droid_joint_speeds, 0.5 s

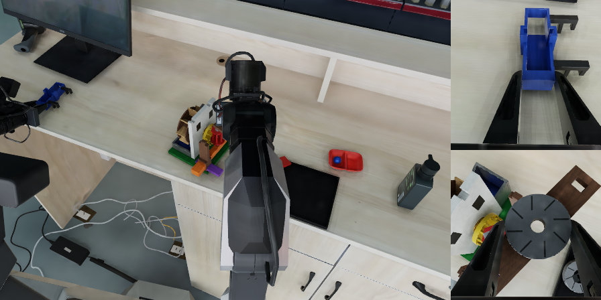R joints 12 101 -86 29 -1 0, 410 -261 159, 74 14 -65, 19 -98 0, 56. L joints 0 113 -36 -53 -6 5, 455 325 21, 93 -10 -35, -11 -99 0, 29. Camera -140 -330 704, 62 11 -78, 20 -98 2

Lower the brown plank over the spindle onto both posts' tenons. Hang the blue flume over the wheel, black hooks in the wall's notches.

[0.07, 0.01, 0.00, -0.02, 0.17, -0.14, 0.58, 0.00, 0.00, 0.00, 0.00, 0.00, 0.00, 0.84]
